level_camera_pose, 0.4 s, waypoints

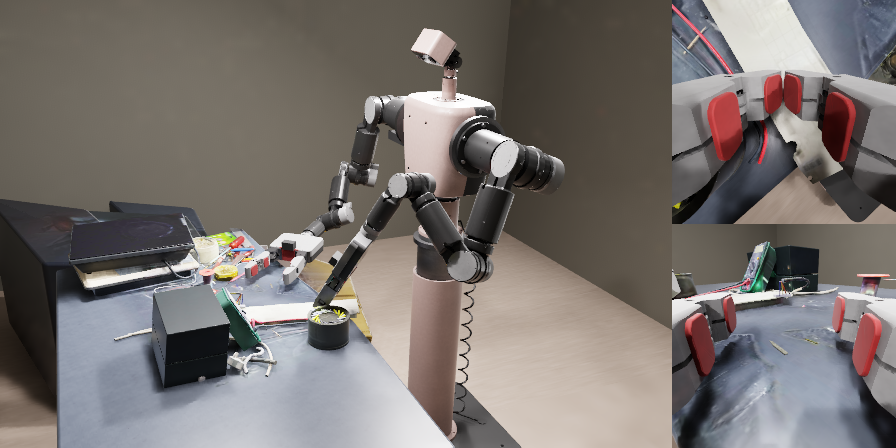R -201 805 1769, -37 5 -93, -93 4 38, 106. L -43 811 1577, -47 86 19, 37 0 93, 13. Camera 845, 0 34 94, 100 0 0
R450701692463505407407504538106 L489703644453586519537500593013

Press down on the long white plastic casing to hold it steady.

L489704644453586519537500593013
